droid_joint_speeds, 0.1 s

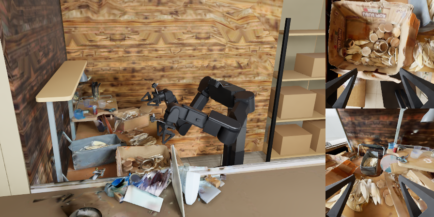R joints -33 5 0 -121 -9 0 76, 614 -202 241, 98 8 -20, 9 -100 0, 99. L joints 80 -40 -64 85 68 33 -89, 688 254 189, 39 -5 -92, -13 -99 0, 99. Torso joints 160. Base. Camera 1225 1538 864, -37 -86 -34, -92 39 0

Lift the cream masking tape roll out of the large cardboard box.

[0.00, 0.00, 0.00, 0.00, 0.00, 0.00, 0.00, 0.01, 0.00, 0.00, 0.00, 0.00, 0.00, 0.00, 0.00, 0.01, 0.000, 0.049, 0.007, 0.00]
